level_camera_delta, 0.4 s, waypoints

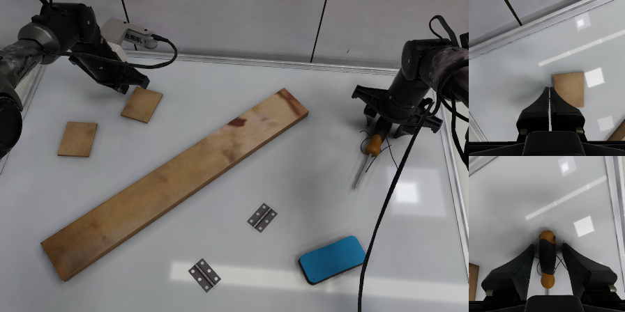R 303 679 453, 5 99 12, 87 2 -49, 49. L -232 659 537, 10 97 21, 92 -1 -40, 0. Camera 704, 0 87 49, 100 0 0

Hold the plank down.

R504502496497500499501 L498500500499500499500
